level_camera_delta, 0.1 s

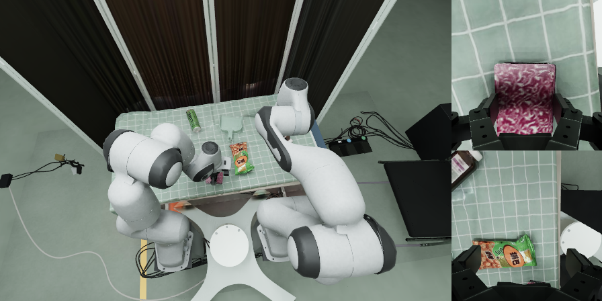R 202 871 510, -2 100 -1, 6 -1 -100, 85. L -80 1160 442, 0 100 0, -4 0 -100, 55. Camera 1188, -2 89 46, 100 2 0

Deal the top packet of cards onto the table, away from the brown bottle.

L500477499500500500460
